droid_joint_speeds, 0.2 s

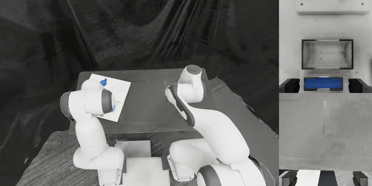R joints 1 -39 0 -158 1 120 46, 334 -243 317, 2 1 -100, -1 -100 -1, 78. L joints -5 21 7 -150 -14 171 -11, 416 283 30, 0 1 -100, 94 -33 0, 67. Camera -95 38 1197, 47 -3 -88, -7 -100 -1

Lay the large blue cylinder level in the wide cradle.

[0.00, 0.00, 0.00, 0.00, 0.00, 0.00, 0.00, 0.00, -0.20, -0.26, 0.20, -0.09, 0.11, -0.17, -0.12, 0.11]
